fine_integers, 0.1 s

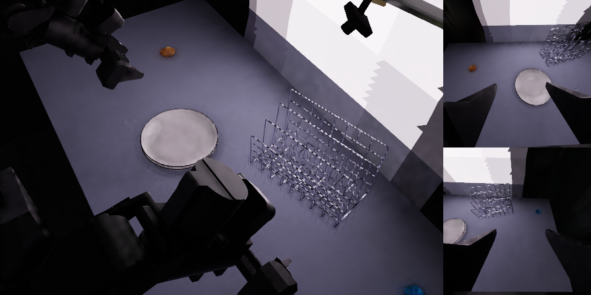R 349 -243 276, 76 3 -65, 3 -100 -1, 86. L 373 243 224, 71 -6 -70, -7 -100 2, 86. Camera 159 -441 791, 34 54 -77, 84 -54 0
34858,-24270,27578,-28339,-402,-13089,8600,37269,24270,22425,28569,-965,11938,8600

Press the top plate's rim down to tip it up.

34866,-24269,27587,-28335,-400,-13095,8600,39896,24432,14789,28194,-2803,10871,8600
